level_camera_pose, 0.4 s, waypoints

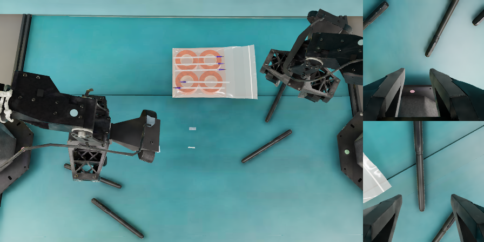R 247 706 301, 9 99 11, 88 -3 -48, 49. L -179 655 152, -19 98 1, -2 1 -100, 25. Camera 801, 0 95 30, 100 0 0
R562677325509599511588497452049 L455664288481598501498501400025

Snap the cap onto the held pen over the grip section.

R561664326507599511587499451061 L455664288481598501498501400026
